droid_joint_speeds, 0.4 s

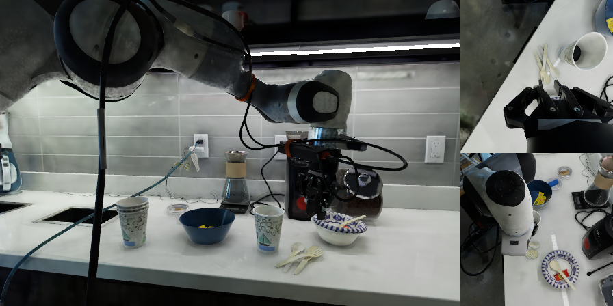R joints 0 45 -4 -63 6 105 2, 746 -18 131, -5 7 -100, 9 99 6, 35. Camera 253 -405 347, 51 85 -10, 86 -52 0

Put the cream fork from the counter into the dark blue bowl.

[0.01, -0.03, 0.00, -0.20, 0.01, 0.15, 0.01, 0.59]
